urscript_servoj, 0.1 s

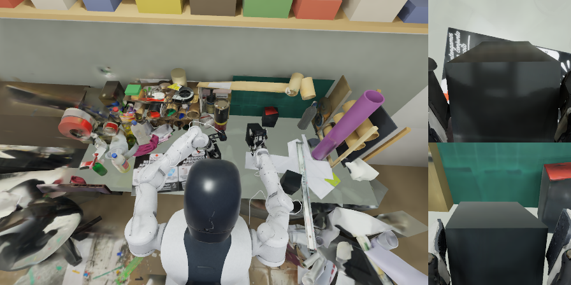R joints -34 -64 42 -44 -40 4 -18, 742 -289 178, 99 9 6, 9 -100 0, 98. L joints 13 -77 -28 -61 25 -27 -68, 557 -12 176, 19 -46 -87, -93 -38 0, 101. Camera -101 -22 1281, 54 2 -84, 5 -100 1
servoj([-0.5933, -1.1204, 0.7280, -0.7677, -0.6924, 0.0651, -0.3057]) # right
rq_move(47) # right
servoj([0.2247, -1.3499, -0.4947, -1.0709, 0.4383, -0.4743, -1.1927]) # left
rq_move(41) # left

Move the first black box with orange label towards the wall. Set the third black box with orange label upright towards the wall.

servoj([-0.5954, -1.1750, 0.7264, -0.6316, -0.7059, 0.0161, -0.4461]) # right
rq_move(132) # right
servoj([0.1862, -1.4581, -0.4742, -0.9427, 0.4517, -0.5385, -1.1682]) # left
rq_move(127) # left
